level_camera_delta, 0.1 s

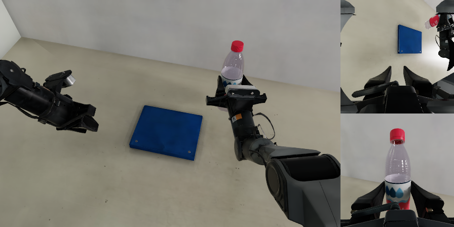R 177 577 550, -7 -3 100, 100 2 7, 61. L -199 550 370, 49 86 11, 86 -47 -19, 30. Camera 691, 0 80 60, 100 0 0

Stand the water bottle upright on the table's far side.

R501496499511499498459 L535551542477507478499
